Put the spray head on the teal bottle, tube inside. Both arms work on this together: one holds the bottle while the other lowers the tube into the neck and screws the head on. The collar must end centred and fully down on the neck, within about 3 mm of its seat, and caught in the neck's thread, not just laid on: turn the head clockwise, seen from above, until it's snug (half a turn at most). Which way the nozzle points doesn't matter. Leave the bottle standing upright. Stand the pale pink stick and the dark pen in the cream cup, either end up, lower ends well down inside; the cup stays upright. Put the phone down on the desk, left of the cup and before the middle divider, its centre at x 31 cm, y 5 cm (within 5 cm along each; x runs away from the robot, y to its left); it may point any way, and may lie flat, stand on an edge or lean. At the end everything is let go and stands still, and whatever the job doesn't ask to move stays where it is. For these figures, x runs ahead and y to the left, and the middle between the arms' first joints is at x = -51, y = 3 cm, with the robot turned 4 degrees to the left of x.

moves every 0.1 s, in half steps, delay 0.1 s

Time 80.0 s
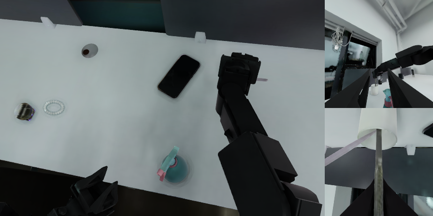C567 R538667357531551580406505533009e524611248 L452639268561436546561500421039e349654248

R493504495502498497491
R497502498
hold
R502500501501500498527
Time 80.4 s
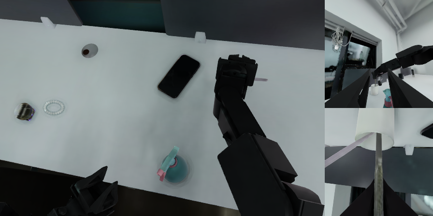C567 R537667356531549581406505533009e525611248 L452638268561436546561500421039e349654248

R500500500501500498527
R500500500501500498521
hold
hold
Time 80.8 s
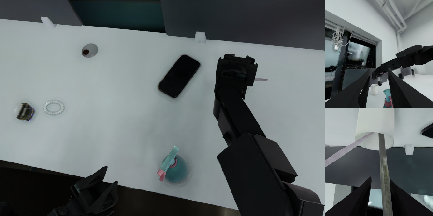C567 R537667356531549582406506533034e525610248 L452638268561436546561500421039e349654248

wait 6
R497494490
R493488483
R487474473
R483468468
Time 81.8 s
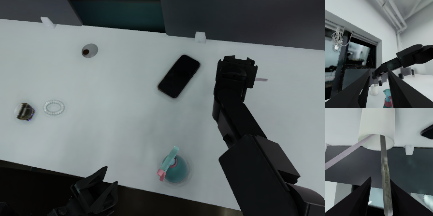C567 R536666354532548581406507533034e526608247 L452638268561436546561500421039e349654248

R477464459
R477466454
R472462446
R469456441
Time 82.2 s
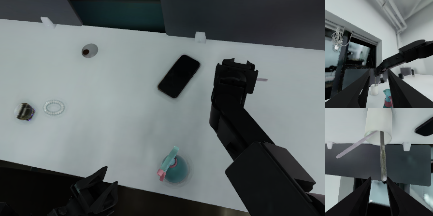C567 R534658346533548582406506534034e530599241 L452638268561436546561500421039e349654248

R467458442
R468462448
R475476463
R483484473
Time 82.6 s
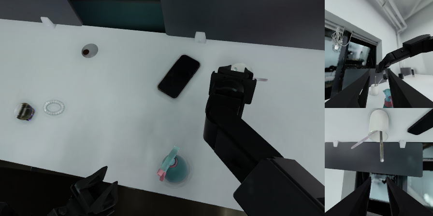C567 R529650335532548582406506533034e534589235 L452638268561436546561500421039e349654248

R492494487
R496498495
hold
hold
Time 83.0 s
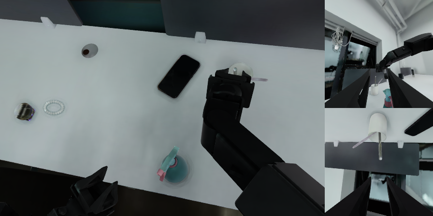C567 R528649333531548582406506532034e535587233 L452638268561436546561500421039e349654248

hold
hold
hold
hold
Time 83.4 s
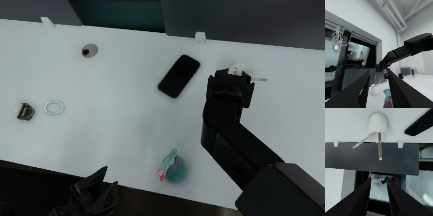C567 R527649333531548582406506533034e535587233 L452638268561436546561500421039e349654248

hold
hold
hold
hold
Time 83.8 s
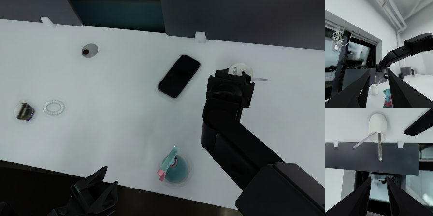C567 R527649333531549582406506533034e535587233 L452638268561436546561500421039e349654248

hold
hold
hold
hold
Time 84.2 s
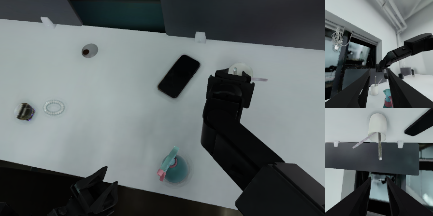C567 R527648333531548582406506533034e535587233 L452638268561436546561500421039e349654248

done
